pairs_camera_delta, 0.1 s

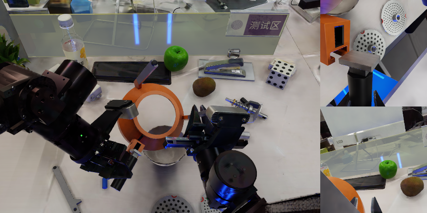R 77 11 563, -16 -78 60, 94 7 34, 14. L -69 122 493, 55 60 57, 69 5 -72, 19. Camera 604, 0 -65 -76

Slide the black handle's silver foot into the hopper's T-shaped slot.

R: grip=-14 | L: position x=-4 y=+1 z=+7 rotation rx=+0.8 ry=-0.8 rz=+0.4 grip=-19
